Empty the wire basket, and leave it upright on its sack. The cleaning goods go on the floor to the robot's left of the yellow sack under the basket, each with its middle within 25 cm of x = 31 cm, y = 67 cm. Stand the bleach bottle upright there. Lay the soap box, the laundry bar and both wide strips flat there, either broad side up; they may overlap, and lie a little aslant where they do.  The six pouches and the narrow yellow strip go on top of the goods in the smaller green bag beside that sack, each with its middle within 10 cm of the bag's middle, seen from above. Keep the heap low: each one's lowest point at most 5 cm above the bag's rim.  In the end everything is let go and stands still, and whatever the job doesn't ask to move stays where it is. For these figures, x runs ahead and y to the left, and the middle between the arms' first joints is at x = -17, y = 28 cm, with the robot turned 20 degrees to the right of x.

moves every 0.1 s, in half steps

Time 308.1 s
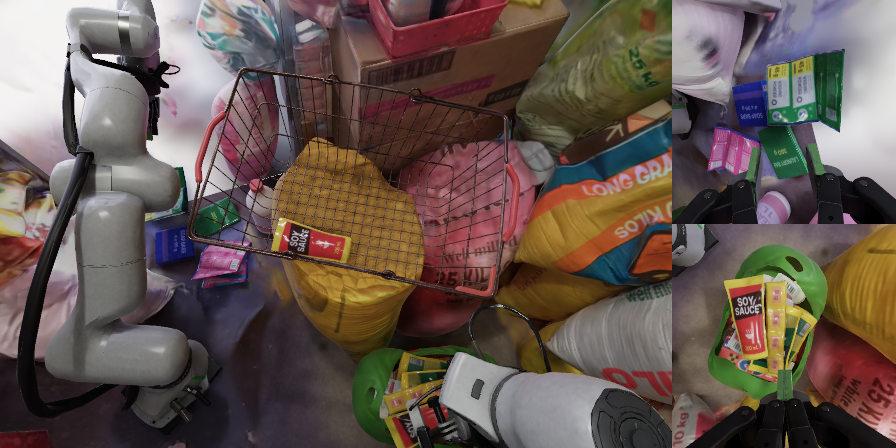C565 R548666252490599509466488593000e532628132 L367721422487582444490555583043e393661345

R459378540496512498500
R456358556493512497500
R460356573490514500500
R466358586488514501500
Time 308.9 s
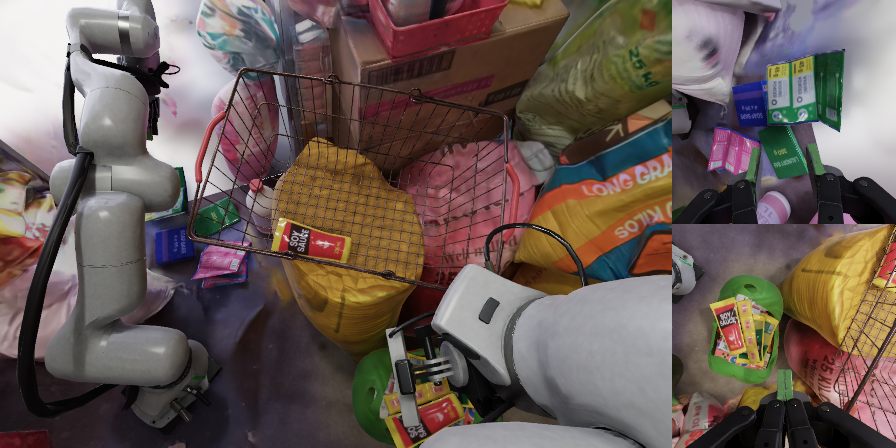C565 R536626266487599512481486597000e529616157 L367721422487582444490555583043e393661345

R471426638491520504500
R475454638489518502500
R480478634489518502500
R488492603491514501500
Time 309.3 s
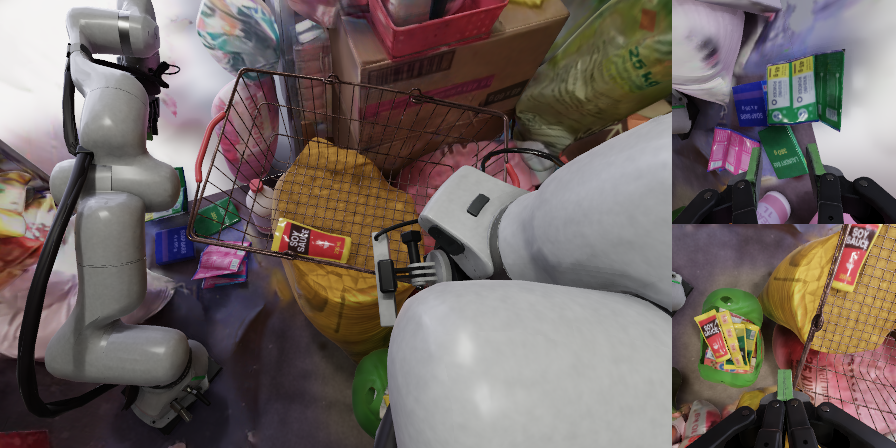C565 R531617282486598510490488599000e526612177 L367721422487582444490555583043e393661345

R487504598491514501500
R482512597489514502500
R477520605489516502500
R483520589491512501500
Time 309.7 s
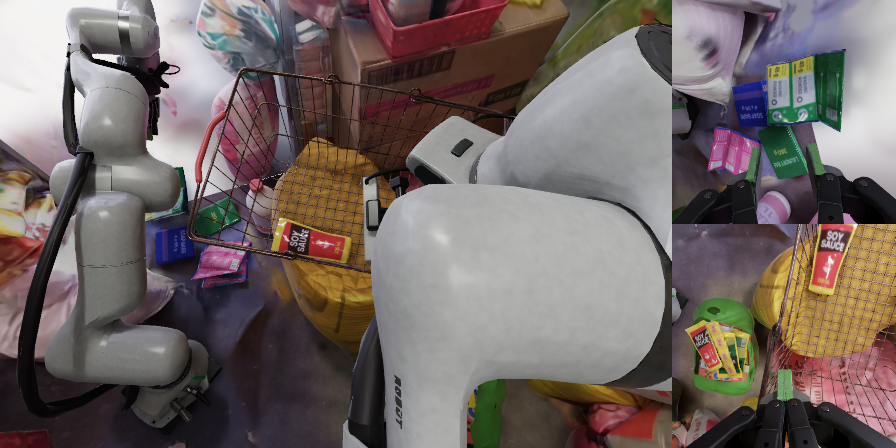C565 R528617293484598508496491600000e525612190 L367721422487582444490555583043e393661345

R480536591487512499500
R476546589486514500500
R471556592483516500500
R478548578486512500500
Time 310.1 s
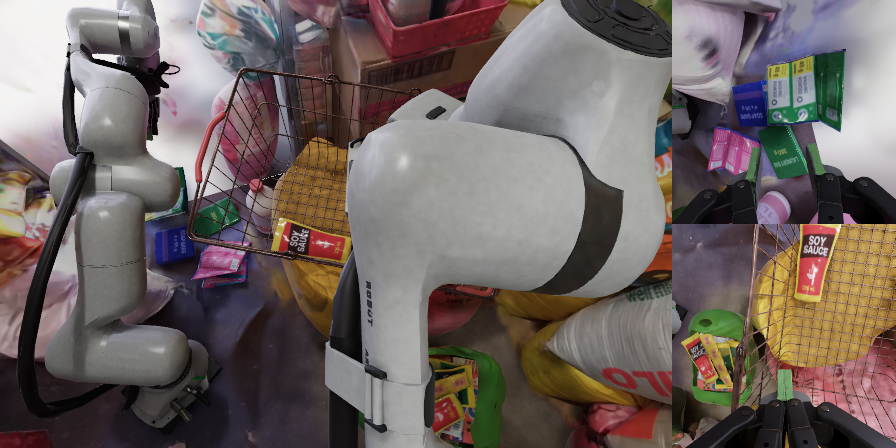C565 R524622303483598504502496600000e523614201 L367721422487582444490555583043e393661345

R475562566482512498500
R471574554479514497500
R464586546474516498500
R470572537480512499500
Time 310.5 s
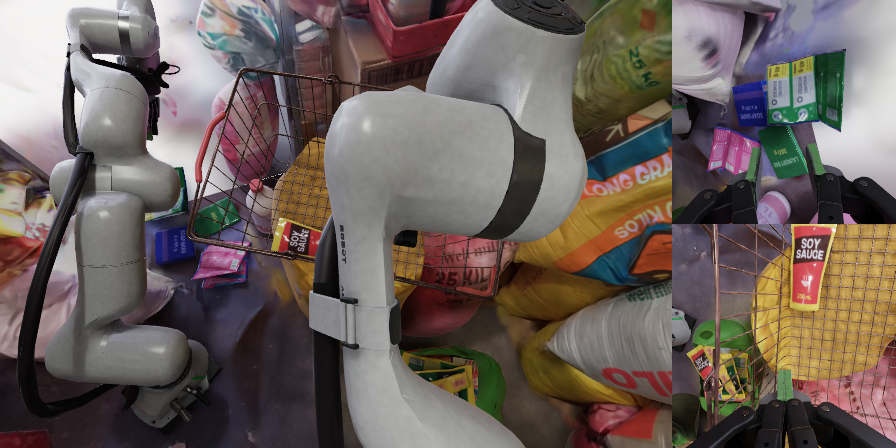C565 R519630309483598496508506599000e521616209 L367721422487582444490555583043e393661345

R469580526480510499500
R469586514477510499500
R463598503473510499500
R470586501478508500500
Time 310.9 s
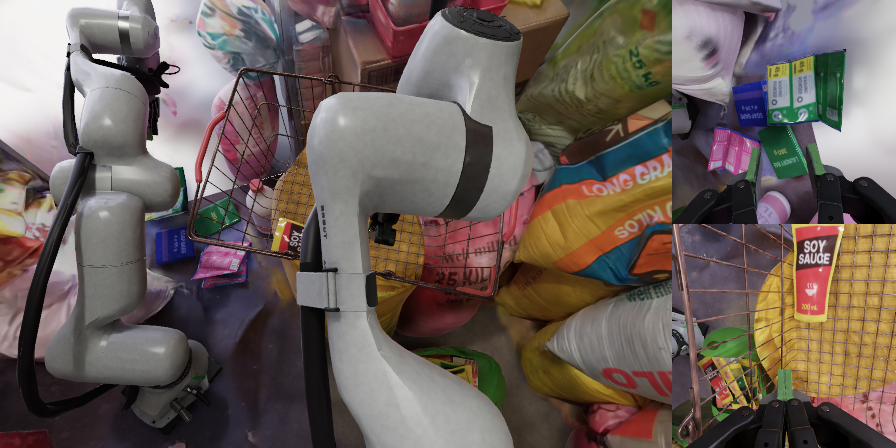C565 R515639310483598487512515598000e520618212 L367721422487582444490555583043e393661345

R472594502480508499500
R476598504483508500500
R480600506484508498500
R482594505487506499500
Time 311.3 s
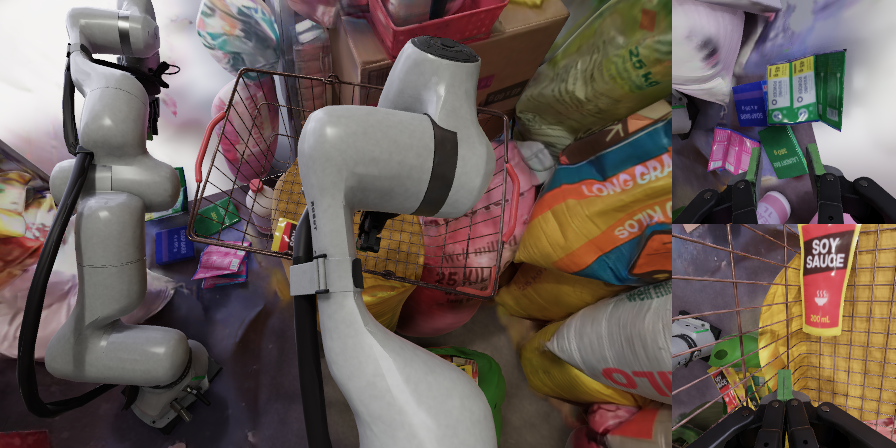C565 R511650309482596479515524596000e519618212 L367721422487582444490555583043e393661345

R487584506492504498500
R492572510494504499500
R497562509
R498554508
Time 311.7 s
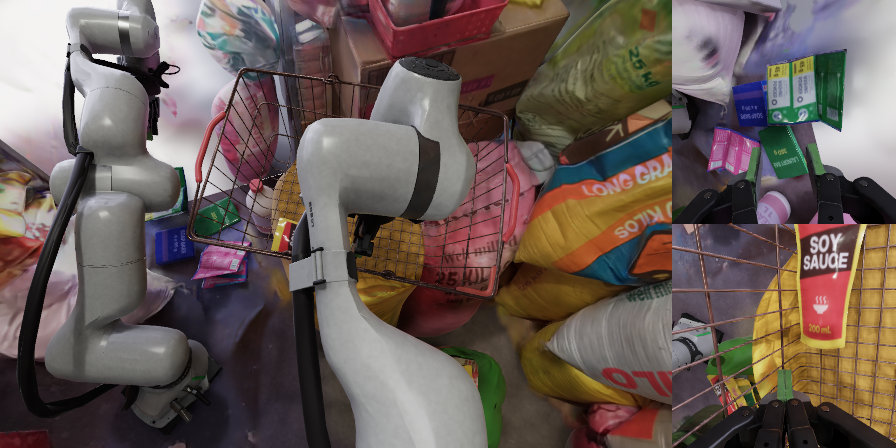C565 R510658310482595476516527595000e519618212 L367721422487582444490555583043e393661345

R498548508
R499544506
R499542506
R499542506
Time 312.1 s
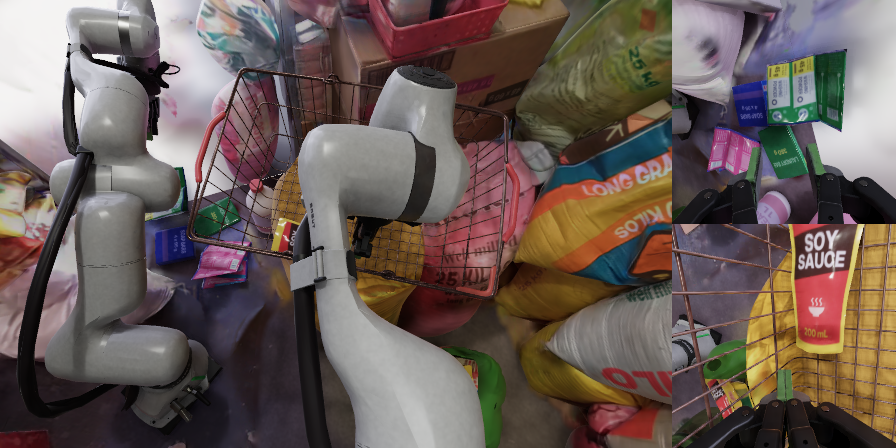C565 R510661310481595475516528595000e519618212 L367721422487582444490555583043e393661345

R499540506
R499534503
R501530502
R501526502
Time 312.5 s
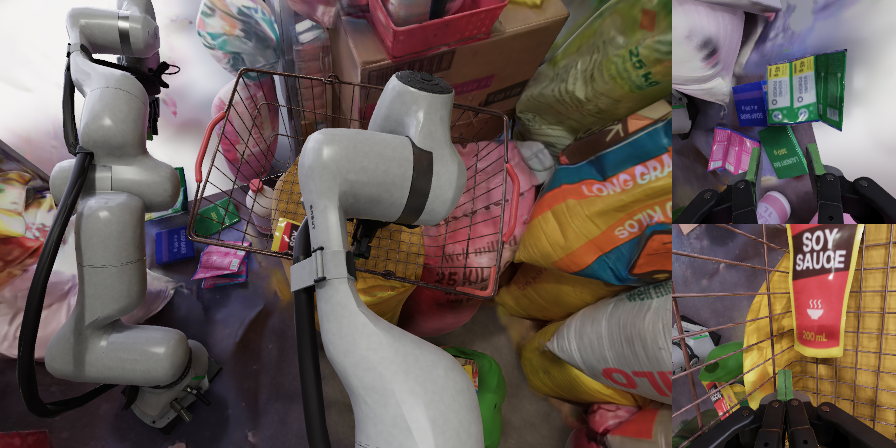C565 R510663310481595475516528595000e519617212 L367721422487582444490555583043e393661345

R502524503
R502522503
R502522503
R502520503
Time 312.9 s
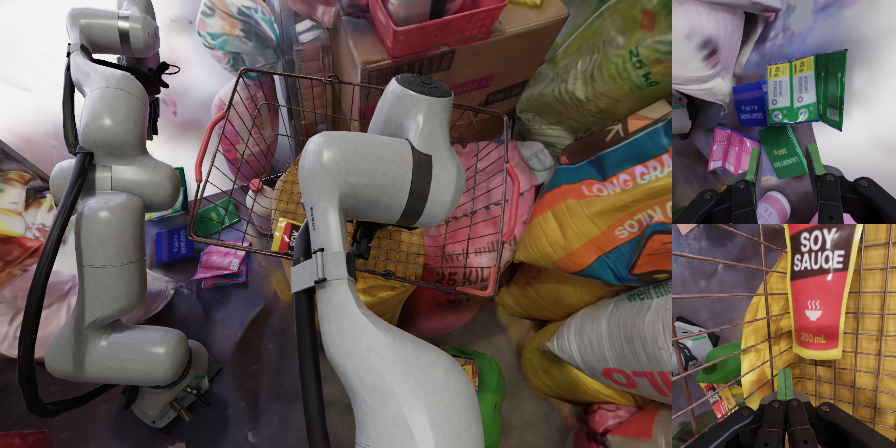C565 R509665311481595476517527595000e519617211 L367721422487582444490555583043e393661345

R503514501
R504508499
R504502499
R504498499
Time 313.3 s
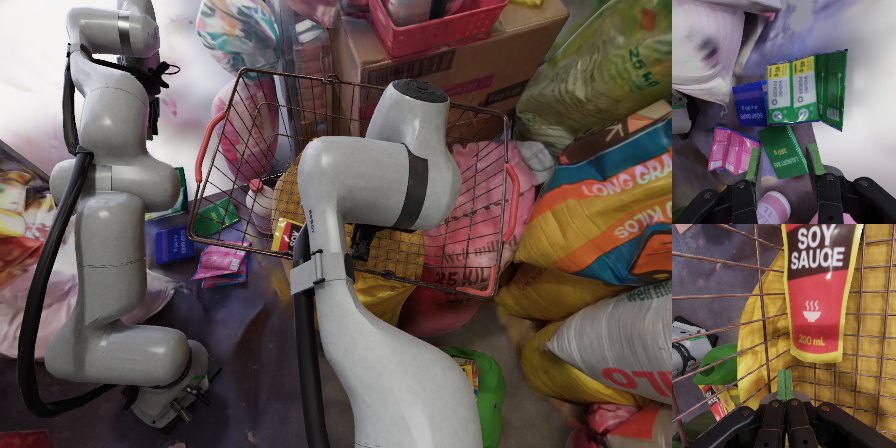C565 R509666311482595476517527595000e519617211 L367721422487582444490555583043e393661345

R503496501
hold
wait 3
R503520508498498501500
R505538514498496501500
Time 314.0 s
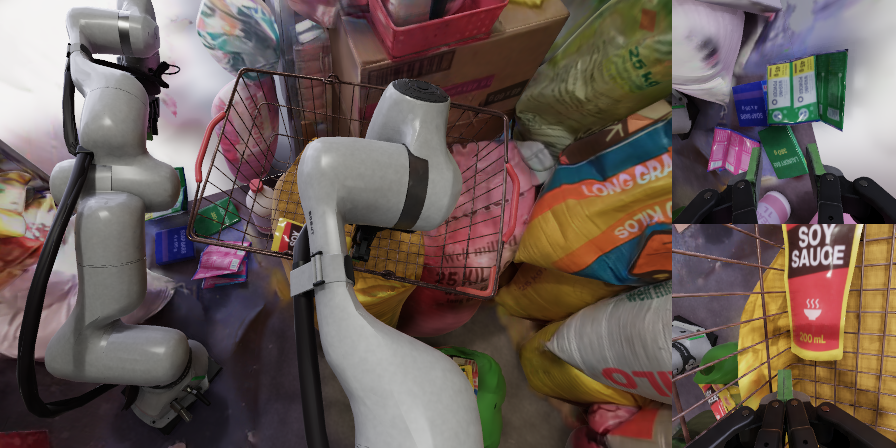C565 R510666311482595476517527595000e519617210 L367721422487582444490555583043e393661345

R505548518
R505552518
R504548517498494501500
R504542517499494503500
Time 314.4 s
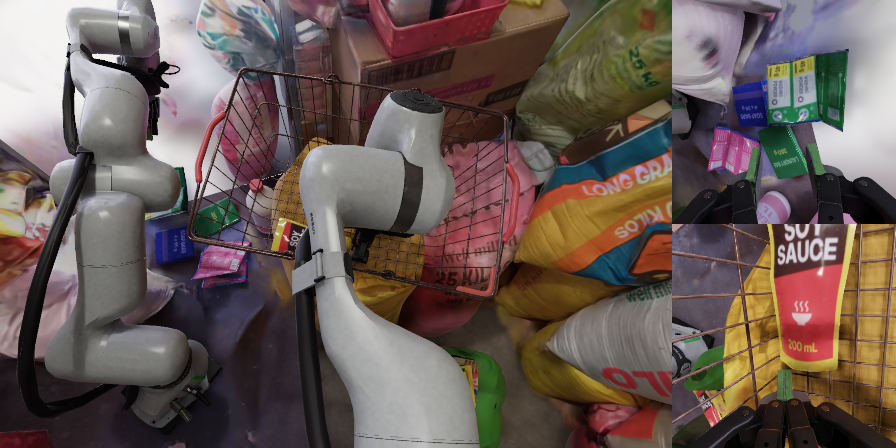C565 R510673312482595475518528594000e519617211 L367721422487582444490555583043e393661345

R505530514499494503500
R503520512501494502500
R490512517501494502500
R477506520501494502500
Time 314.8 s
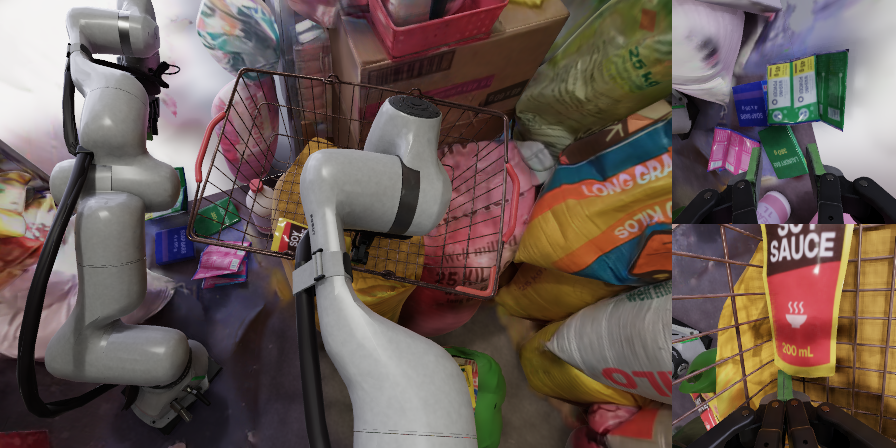C565 R510675312482595475518528594000e519617211 L367721422487582444490555583043e393661345

R466504525499494503500
R458502531499494503500
R453502537
R450500541
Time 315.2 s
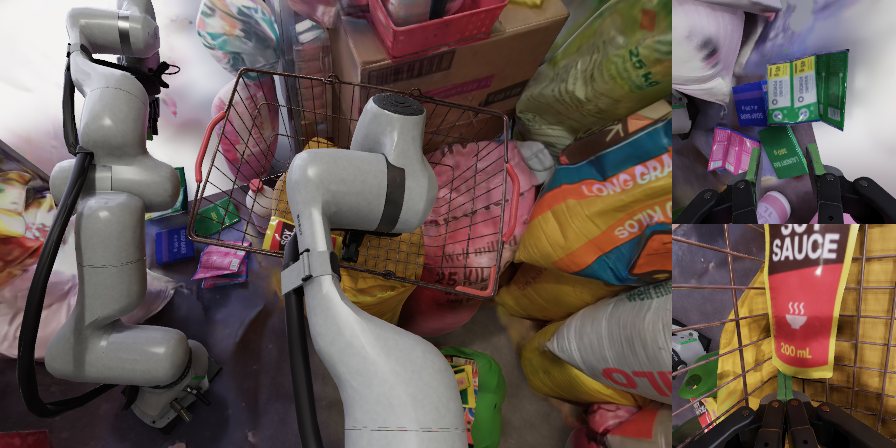C565 R505675313483595475515527595000e517618212 L367721422487582444490555583043e393661345

R450498544
R451496548
R462494558
R470492566
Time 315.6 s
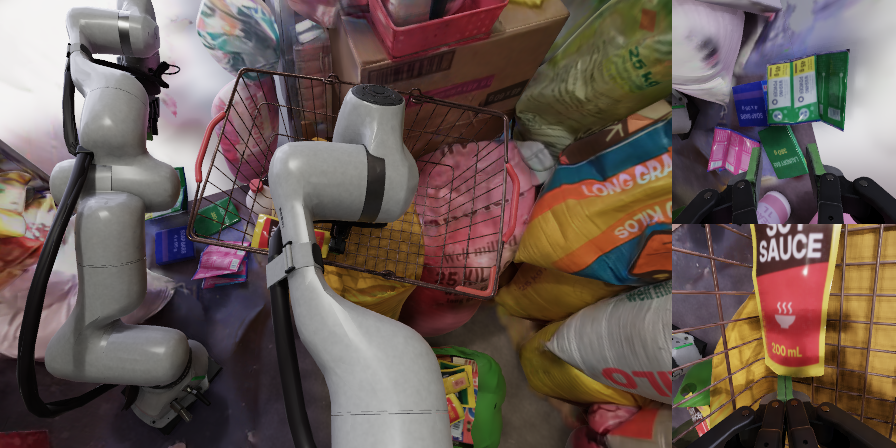C565 R500675318485596476515526595000e516620216 L367721422487582444490555583043e393661345

R479494555496502505500
R480496545497502507500
R479472526498502508500
R478446510498500508500
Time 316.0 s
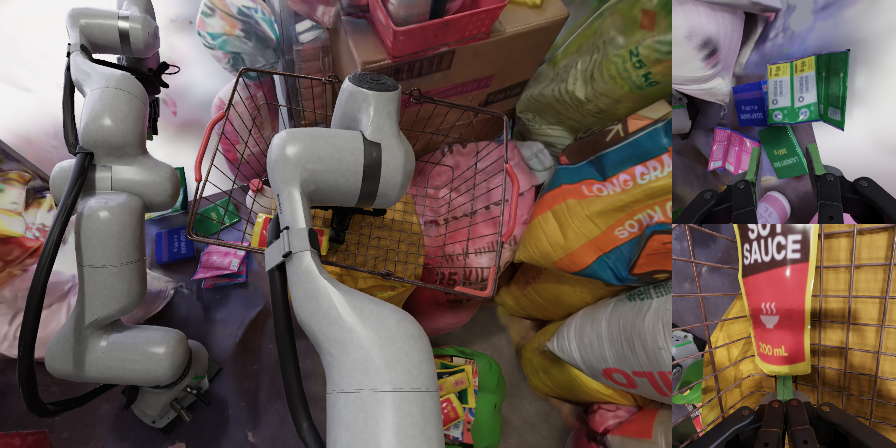C565 R501673321486596475516527595000e515622221 L367721422487582444490555583043e393661345

R469434487498512508500
R461432468496522508500
R459452465495526506500
R460468462493522507500
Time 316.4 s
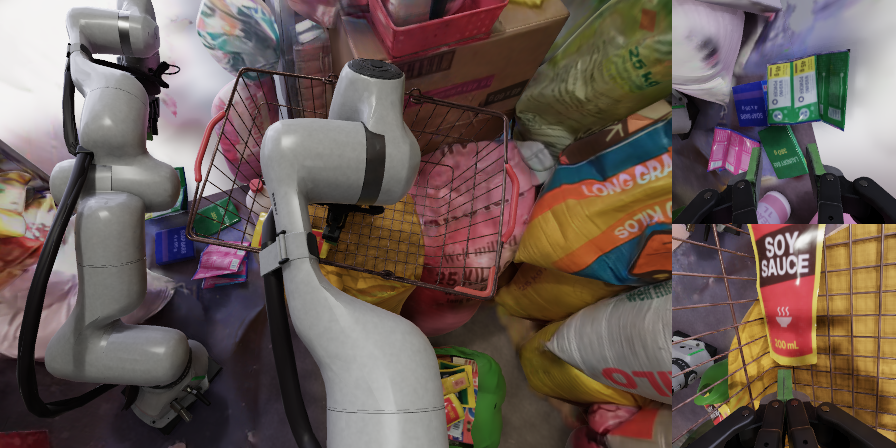C565 R498665318484596477525527593000e515621219 L367721422487582444490555583043e393661345

R464482464493516507500
R475494466493514507500
R481500469493514507500
R483500471493514507500
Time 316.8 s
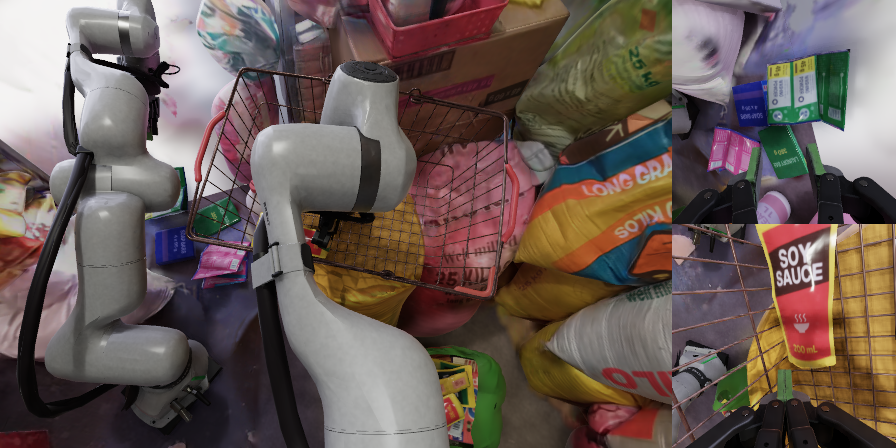C565 R496664315483596476532528590000e515620216 L367721422487582444490555583043e393661345

R479498473496514508500
R481498479496510508500
R483498485498506508500
R484500491498504508500
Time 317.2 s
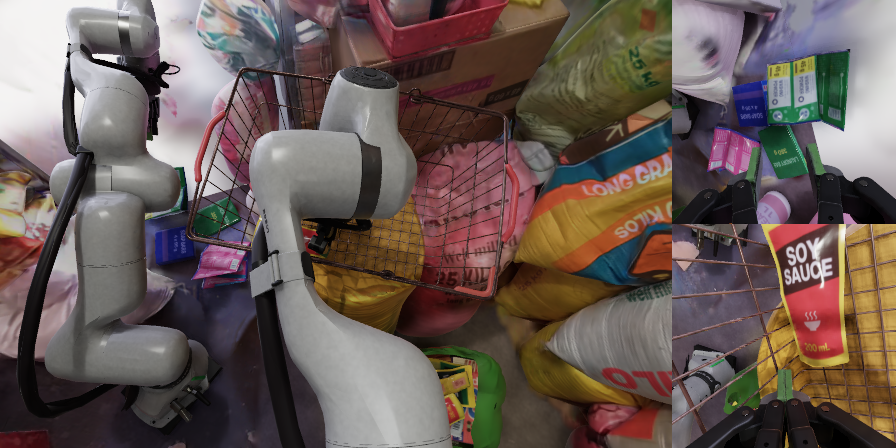C565 R495663312482595475536530588000e515618214 L367721422487582444490555583043e393661345

R488500496498502508500
R487500499498502508500
R487500499498502508500
R490500500500502507500
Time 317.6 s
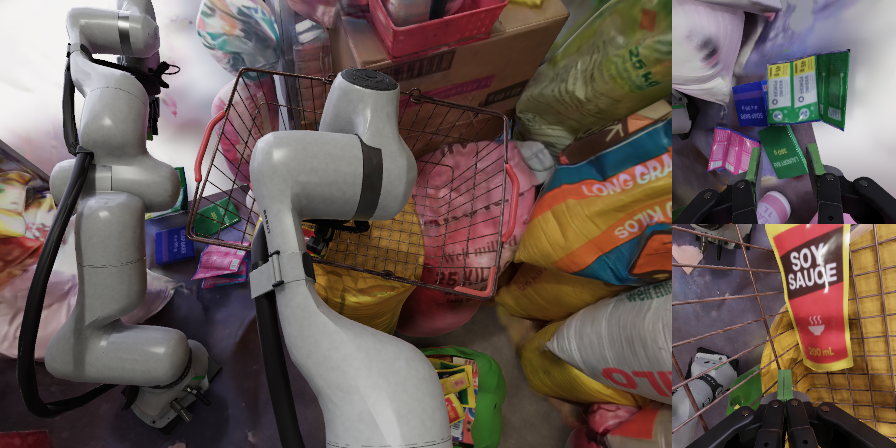C565 R493663312480595475536531588000e515618213 L367721422487582444490555583043e393661345

hold
hold
R504498499
R504498499
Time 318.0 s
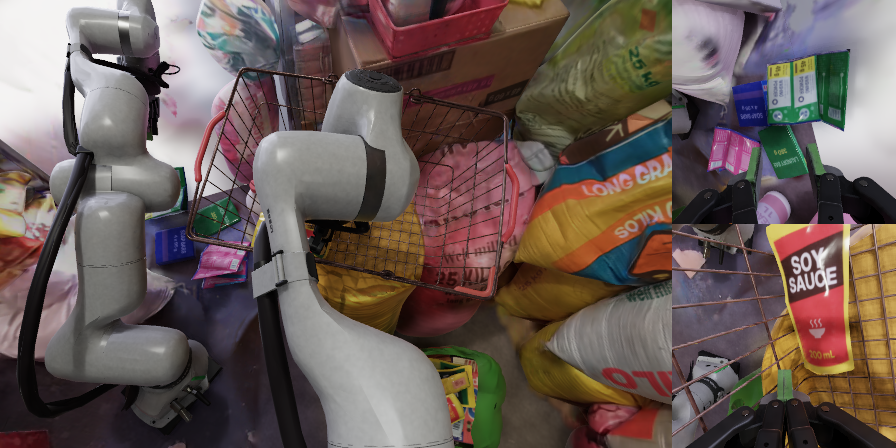C565 R493663312479594475536531588000e516618213 L367721422487582444490555583043e393661345

hold
hold
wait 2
R496508498496484498500
R491516494492470498500
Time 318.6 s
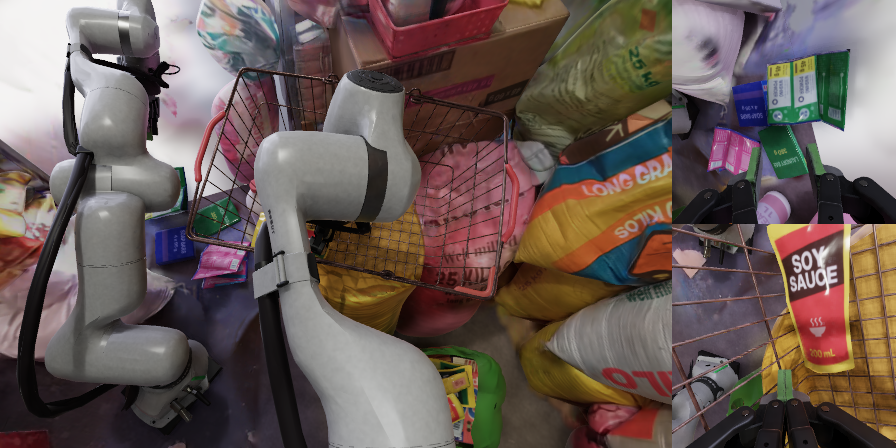C565 R493663311479594475534531588000e516618213 L367721422487582444490555583043e393661345

R490524492488460496500
R491532497486454493500
R497534509490466492500
R501536509489476491500
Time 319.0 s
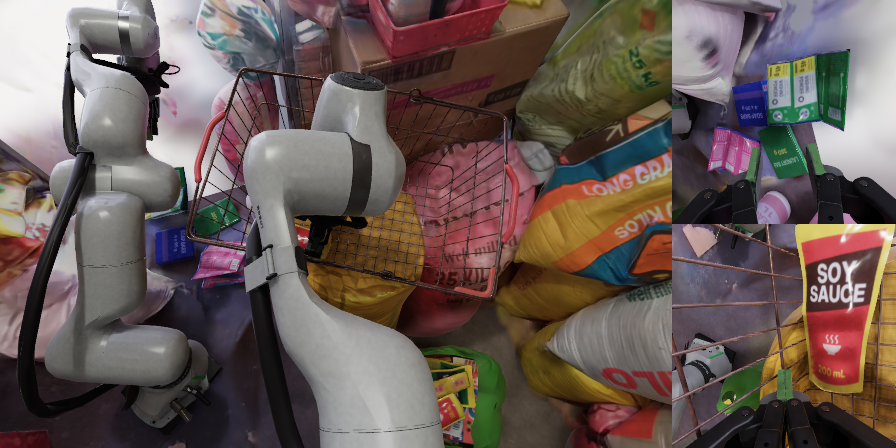C565 R491667310481593469520534592000e514620216 L367721422487582444490555583043e393661345

R504536509492484491500
R508532509493488490500
R510530508494490492500
R510530508494492492500
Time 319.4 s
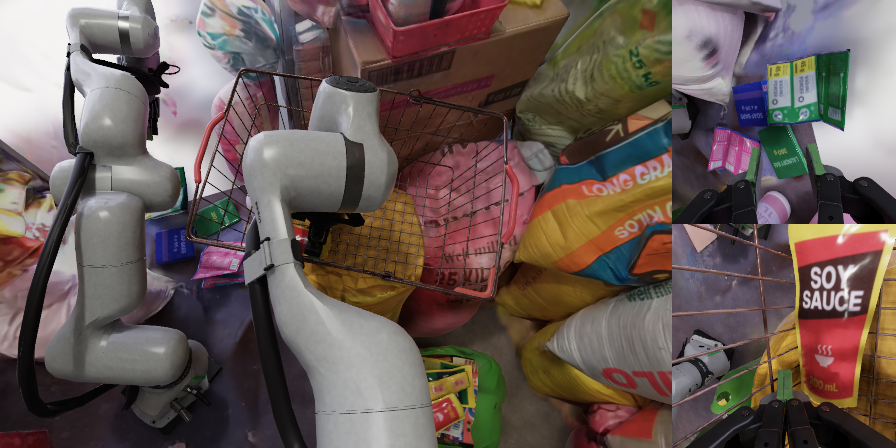C565 R490670311483593467518536592000e514621218 L367721422487582444490555583043e393661345

R511534509496492491500
R511536509497492492500
R511532509497492492500
R510524508497492492500
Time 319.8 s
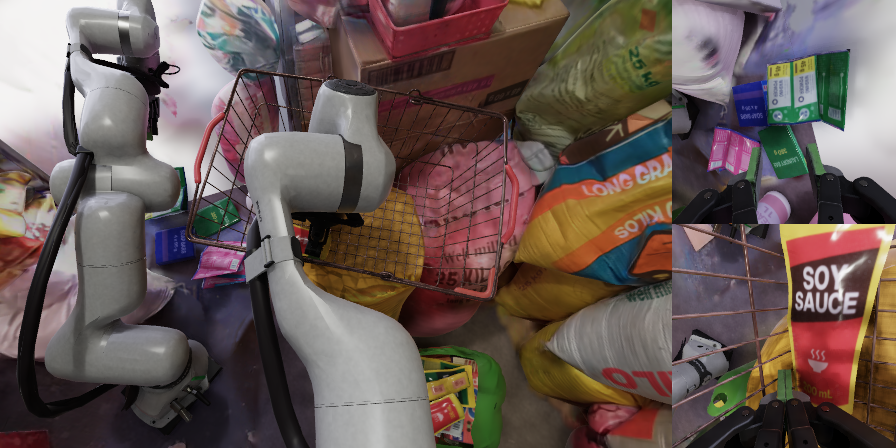C565 R490672312483593467518536591000e513621219 L367721422487582444490555583043e393661345

R512518518503492491500
R515516529510492490500
R517514542517492489500
R519512553523494487500
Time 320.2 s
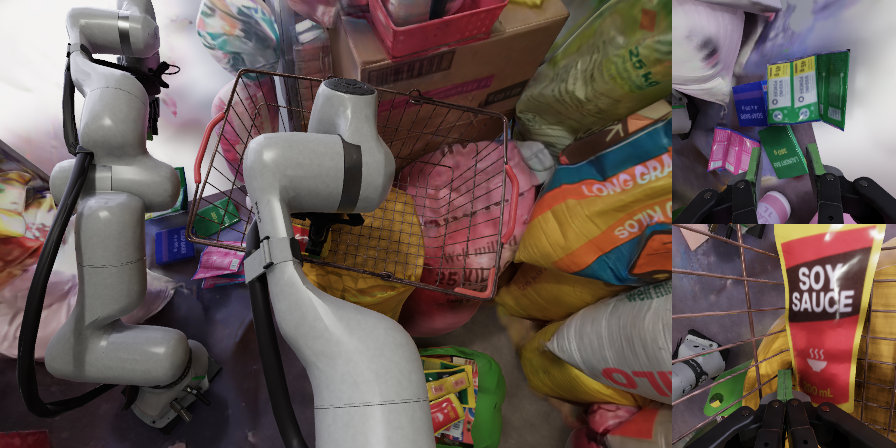C565 R491672314484594470518533593000e513621218 L367721422487582444490555583043e393661345

R521512559524494486500
R519512557524494486500
R519514557525494488500
R519514560525494488500
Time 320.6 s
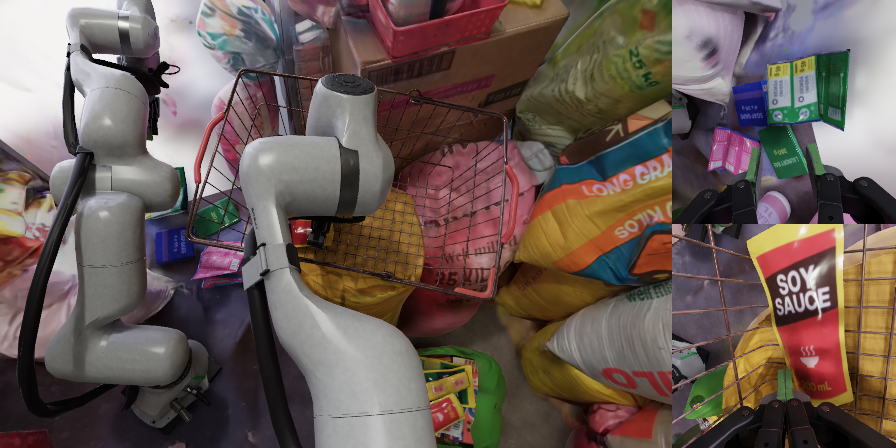C565 R492671320486597480519523595000e514620217 L367721422487582444490555583043e393661345

R515516548519494489500
R512520535514494488500
R510492522508494490500
R511464512506494491500
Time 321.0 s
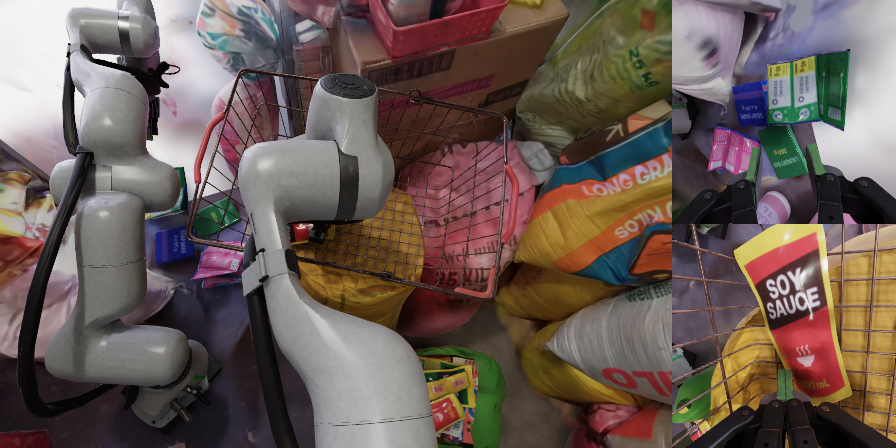C565 R493670322487598485519518597000e514619215 L367721422487582444490555583043e393661345

R511458517513486505540
R515454519520480518540
R516468520521476531540
R520480518521474539540
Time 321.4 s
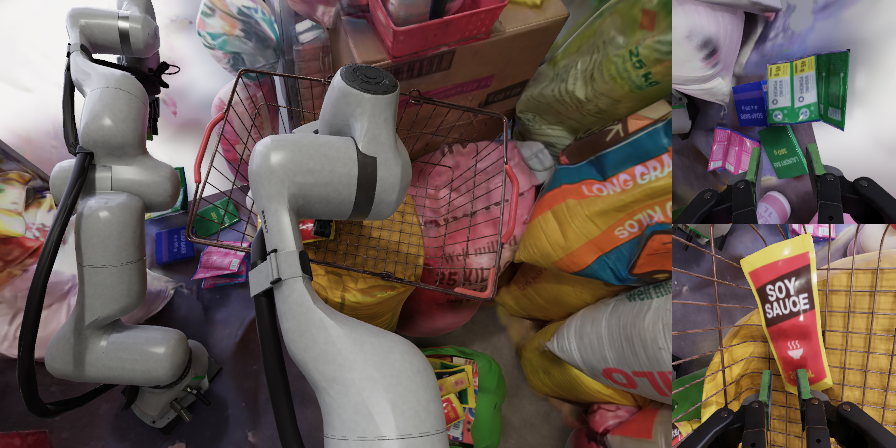C565 R493664325477597493511510599033e516618213 L367721422487582444490555583043e393661345

R520496515523474540540
R516502513523472540536
R511506512523472540524
R507504510521472539511
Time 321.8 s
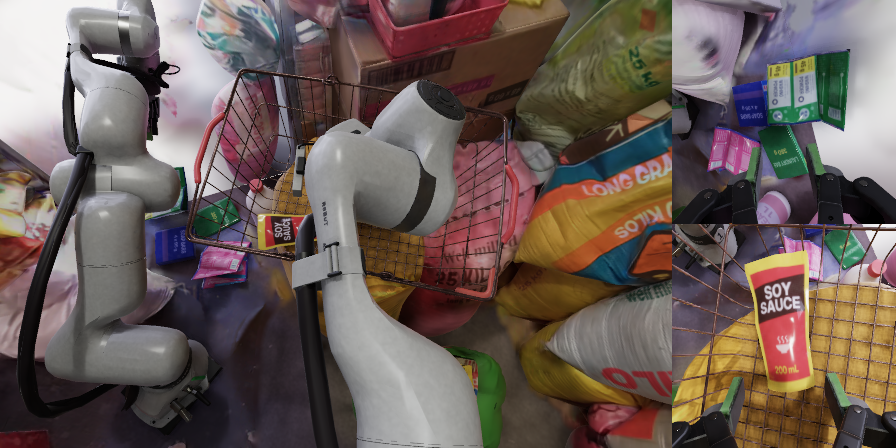C565 R496663328457590499498500600075e519617210 L367721422487582444490555583043e393661345

R505504507516480528500
R504502509518480526500
R502500511520478530500
R501498509517480525500
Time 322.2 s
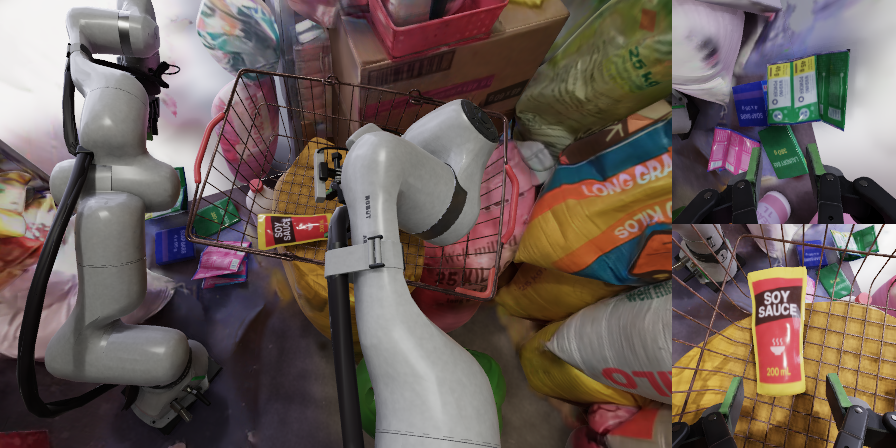C565 R496663330443582502490490599075e521617210 L367721422487582444490555583043e393661345

R505500504510486515500
R504502502506492505500
R497500502504492502500
R496500501503494501500
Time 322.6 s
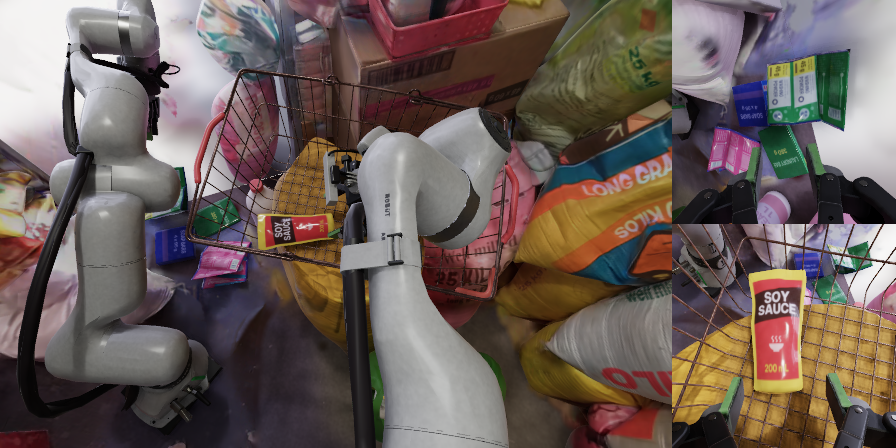C565 R497664330439579503488487598075e522617210 L367721422487582444490555583043e393661345

R496500501503494501500
hold
hold
hold
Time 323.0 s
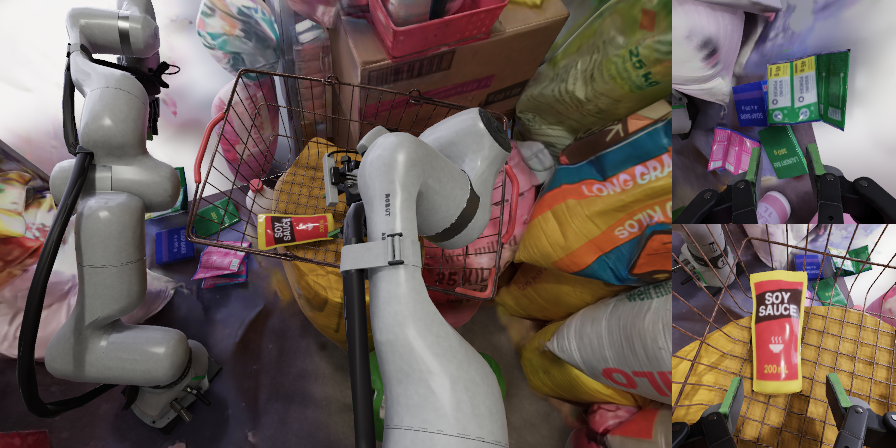C565 R497663330439579503486485598075e522617210 L367721422487582444490555583043e393661345

hold
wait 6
R493504500499502484500
R483506497499506467500
R477508494498510451500
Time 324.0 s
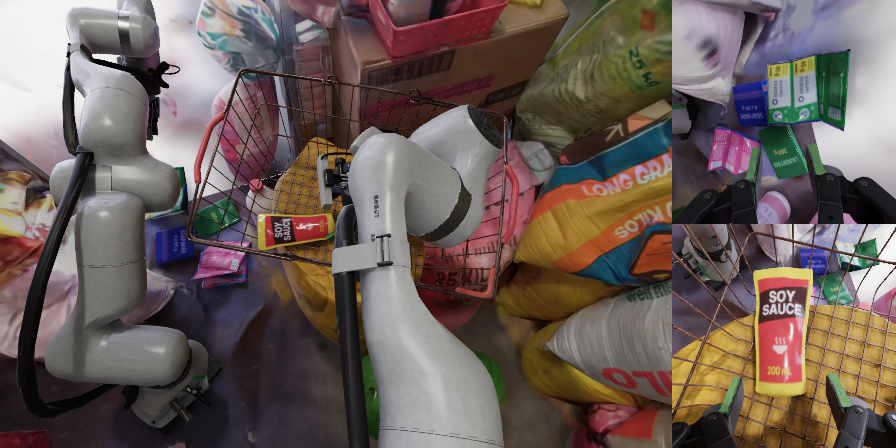C565 R496665330444583502485488598075e521617209 L367721422487582444490555583043e393661345

R469504494499514442500
R468508493500514447500
R473518492502514453500
R488522496503512469500
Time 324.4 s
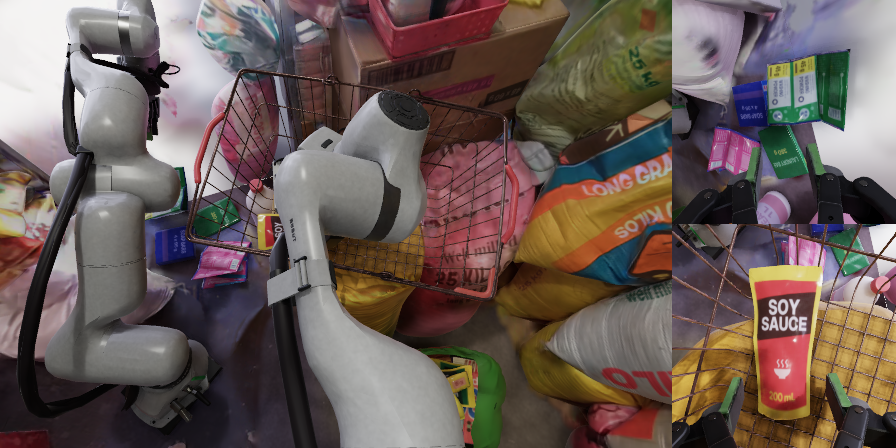C565 R489668329466594502485493599075e518616208 L367721422487582444490555583043e393661345

R499526498504510481500
R507528500505508489500
R511530498504506492500
R508528497504506492500
